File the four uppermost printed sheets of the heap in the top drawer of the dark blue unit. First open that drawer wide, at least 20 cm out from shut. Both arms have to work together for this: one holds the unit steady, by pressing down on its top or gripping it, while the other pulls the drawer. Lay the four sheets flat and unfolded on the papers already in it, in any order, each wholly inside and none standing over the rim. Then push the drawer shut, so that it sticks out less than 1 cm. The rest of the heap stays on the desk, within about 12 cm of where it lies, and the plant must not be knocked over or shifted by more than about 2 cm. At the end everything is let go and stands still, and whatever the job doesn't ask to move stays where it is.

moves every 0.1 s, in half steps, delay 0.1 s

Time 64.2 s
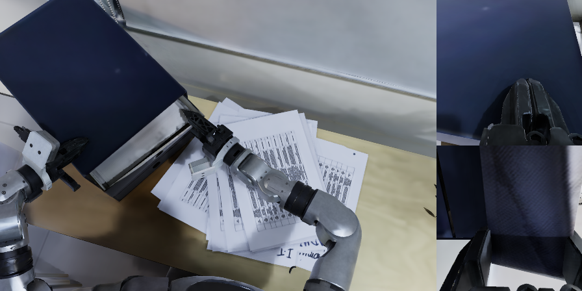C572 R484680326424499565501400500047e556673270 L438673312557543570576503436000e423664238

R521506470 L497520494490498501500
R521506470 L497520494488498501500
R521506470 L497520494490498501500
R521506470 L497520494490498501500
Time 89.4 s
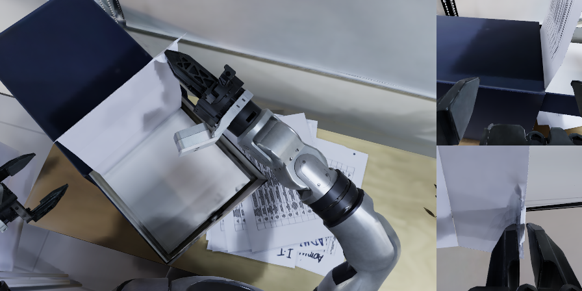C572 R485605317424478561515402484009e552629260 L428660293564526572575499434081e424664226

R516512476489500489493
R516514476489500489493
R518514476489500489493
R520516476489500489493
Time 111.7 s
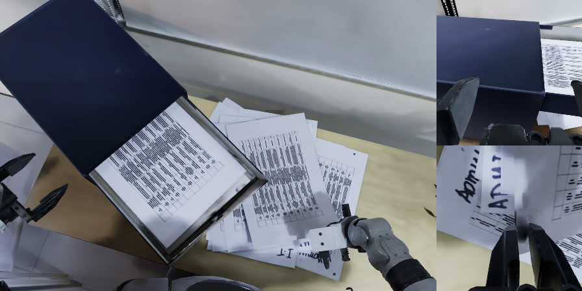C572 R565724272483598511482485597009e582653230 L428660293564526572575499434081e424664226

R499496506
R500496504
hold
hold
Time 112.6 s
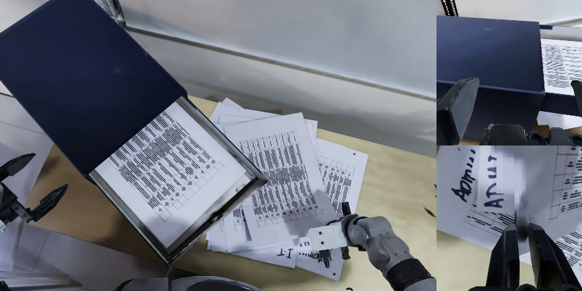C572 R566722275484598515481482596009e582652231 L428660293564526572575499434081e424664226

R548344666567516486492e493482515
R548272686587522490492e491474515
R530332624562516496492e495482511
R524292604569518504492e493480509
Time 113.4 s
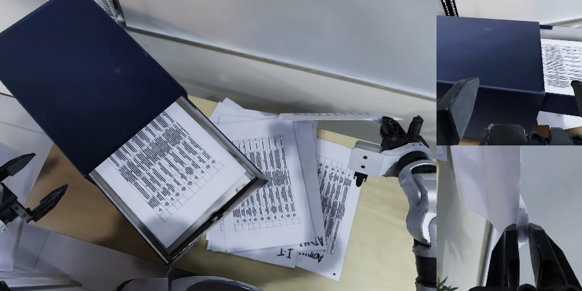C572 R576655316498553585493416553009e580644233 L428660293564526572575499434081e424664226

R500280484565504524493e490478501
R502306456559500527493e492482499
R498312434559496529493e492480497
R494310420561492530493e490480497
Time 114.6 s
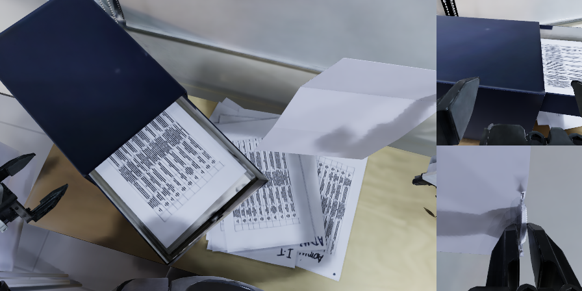C572 R577593301493489599519402490009e577638232 L428660293564526572575499434081e424664226

R499504506
R498504504
R500502504
hold
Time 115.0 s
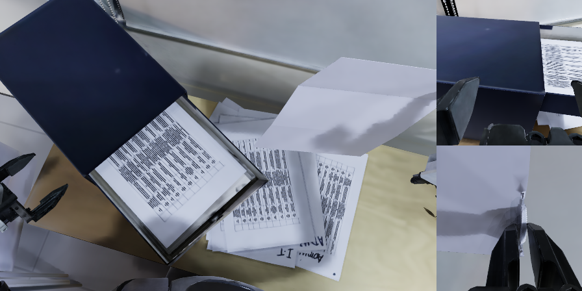C572 R576593302493489599519402490009e577638232 L428660293564526572575499434081e424664226

hold
hold
R484498506500494498493e499496506
R438490522501478494492e490488519
R371480538505458489492e480474538
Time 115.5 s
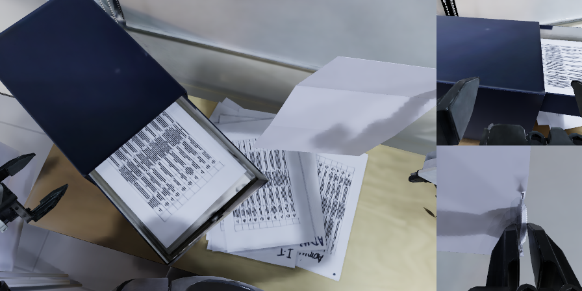C572 R574594303490490599518402492009e576637234 L428660293564526572575499434081e424664226

R309470538507440487493e465462552
R269472526507430485492e451456555
R255478503507428485493e439452552
R259488483507432485492e432454543
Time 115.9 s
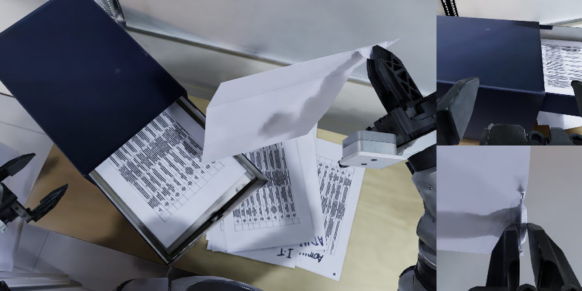C572 R538590310453490588511401495009e569631242 L428660293564526572575499434081e424664226

R288498466503440488493e433460533
R338502461501454492493e442468520
R399500469502470496493e461480510
R462492484502488502493e484492502
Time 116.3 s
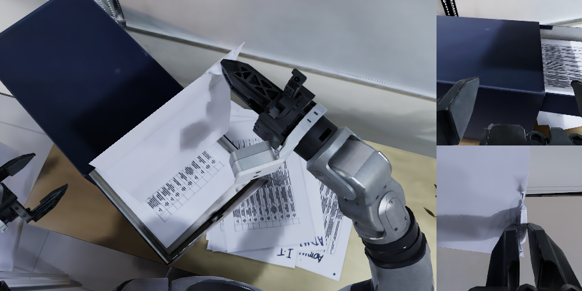C572 R500592305424496565502400497009e558624249 L428660293564526572575499434081e424664226

R495488494
R506486495
R506486495
R506488495
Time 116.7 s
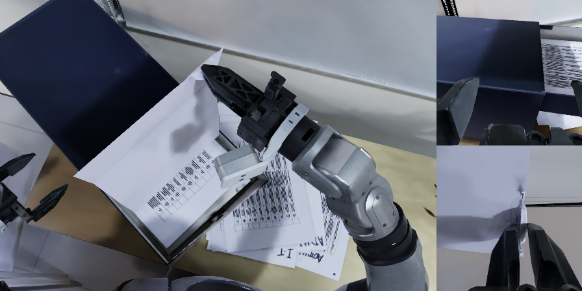C572 R497592305422497563502400497009e556623250 L428660293564526572575499434081e424664226

R506488495
R504490496
R504492496
R502494496
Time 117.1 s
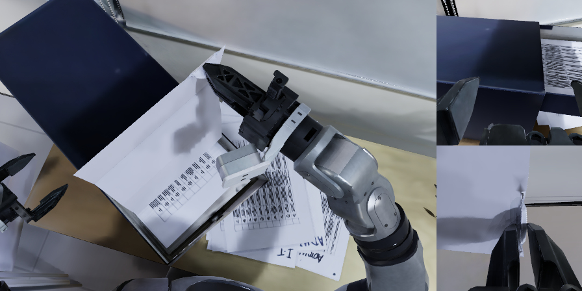C572 R497591305422496563503400497009e556623250 L428660293564526572575499434081e424664226

R500496496
hold
hold
hold
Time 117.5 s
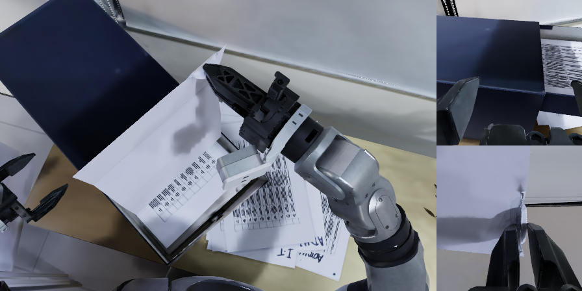C572 R497591304422495563503400496009e556623250 L428660293564526572575499434081e424664226

hold
R495506509
R487514515502500502493
R480518522
R478526526
R479526530
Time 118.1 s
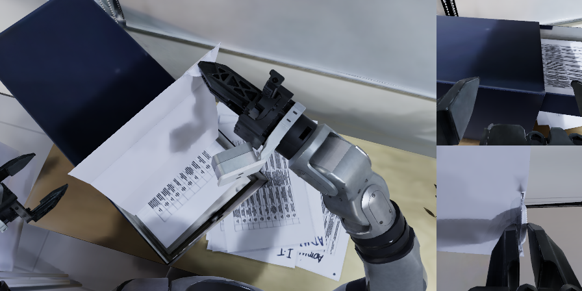C572 R495591305422493562505400495009e556624251 L428660293564526572575499434081e424664226

R488518521
R488518521502502500493
R488516523504502504493
R482524526
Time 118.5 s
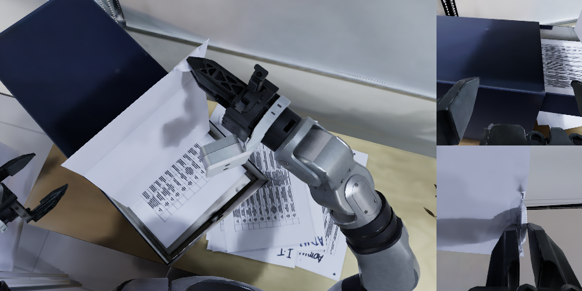C572 R492594309422492562506400494009e554624253 L428660293564526572575499434081e424664226

R484522520
R486520519504502502493
R484522522506502503493
R480528524506500503493
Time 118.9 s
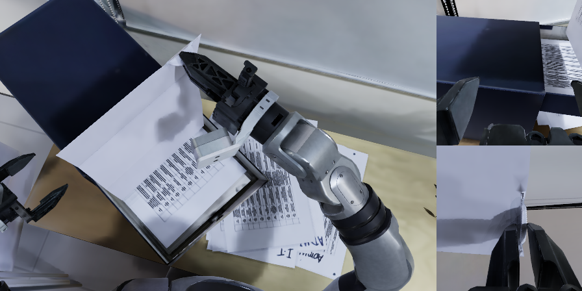C572 R489597312422489562508401492009e553625255 L428660293564526572575499434081e424664226

R486520517
R487520515506500503493
R483520516509500505493
R480526520509500507493
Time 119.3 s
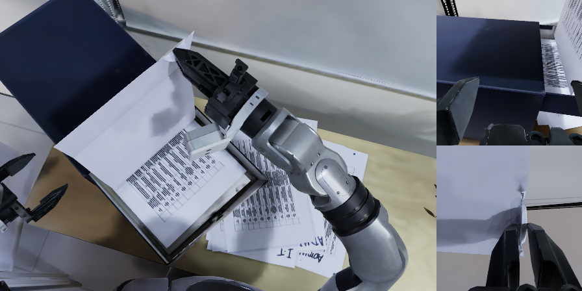C572 R487600315423484561512401489009e552627257 L428660293564526572575499434081e424664226

R480524520509500507493
R484520518509500505493
R498516502
R511512487500500498493
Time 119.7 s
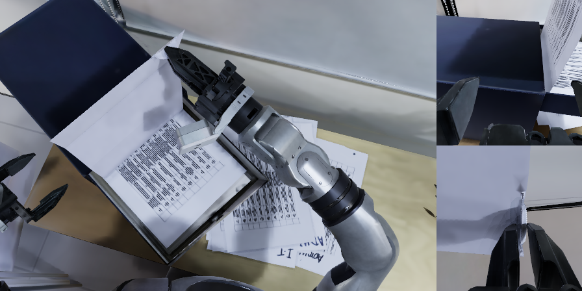C572 R484603318424478560516403484009e551629260 L428660293564526572575499434081e424664226

R518512478
R518512476495500494493
R515512472495498494493
R515512472495498494493
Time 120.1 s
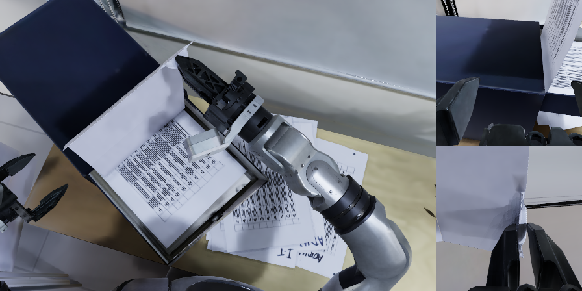C572 R488605315424479561514402485009e555629257 L428660293564526572575499434081e424664226

R510510477
R512508477498498496493
R514508475498498496493
R515510472495500494492
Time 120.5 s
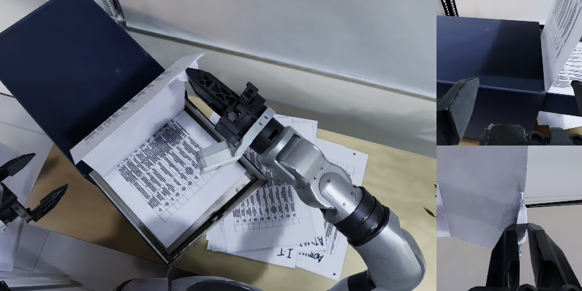C572 R491606311423482562513402487009e559629254 L428660293564526572575499434081e424664226

R513510473495498494492
R515510472495498494493
R517510472496498496493
R510508475
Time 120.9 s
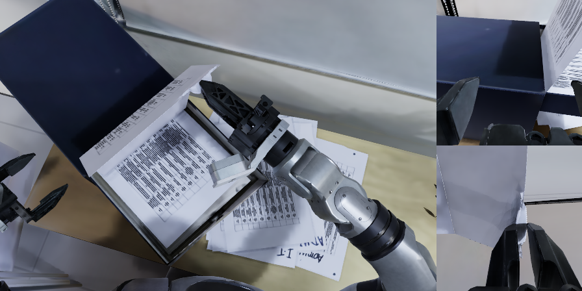C572 R496608307424485563511401489009e564629250 L428660293564526572575499434081e424664226

R508508475498496496493
R512510475497498494493
R515508472497498494493
R515510470497498494493
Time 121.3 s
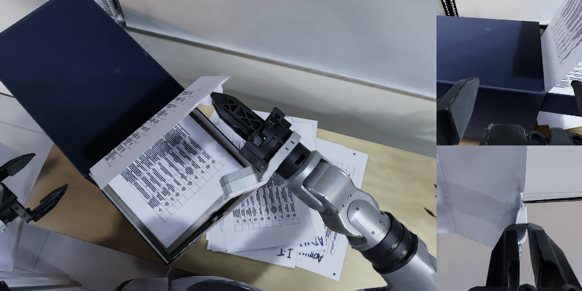C572 R499609304424487563509401491009e567630246 L428660293564526572575499434081e424664226

R515510472496496496492
R515512472496496496492
R508510477496496496492
R504520482489498487493
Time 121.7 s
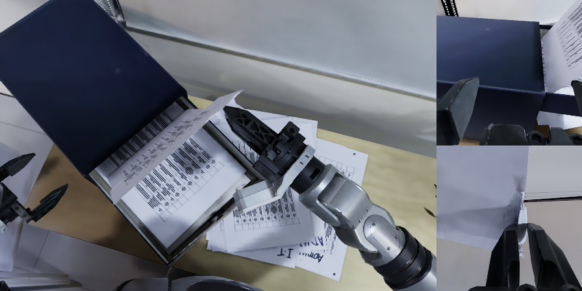C572 R503610300423490563508401493009e570631242 L428660293564526572575499434081e424664226

R503528486482498480493
R505530487480498480492
R507530491478498480492
R509532491476500480493
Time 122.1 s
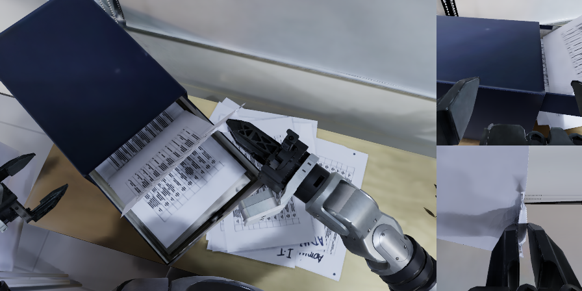C572 R504614297422504563497400503009e571631240 L428660293564526572575499434081e424664226

R509530493478500480493
R509532493476500480493
R512534495476500478492
R510532495476500480493
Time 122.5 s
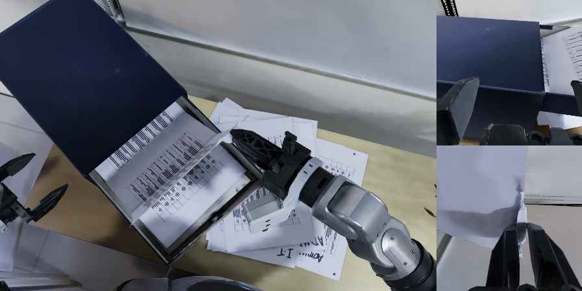C572 R506619295424522561485402516009e571630239 L428660293564526572575499434081e424664226

R512534495476500480493
R509536493474500478493
R509534493476500478492
R509534493476500478492
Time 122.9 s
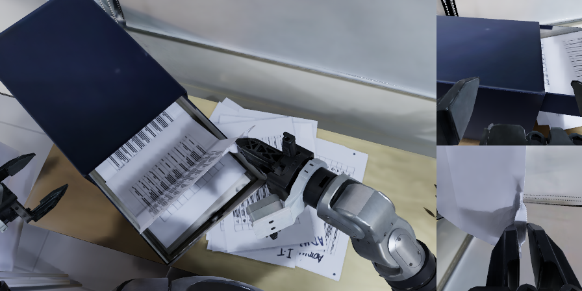C572 R508624293427539557473408529009e570629239 L428660293564526572575499434081e424664226

R511536493476502478493
R509534493478502480492
R509534493476502478493
R511536493474500476492
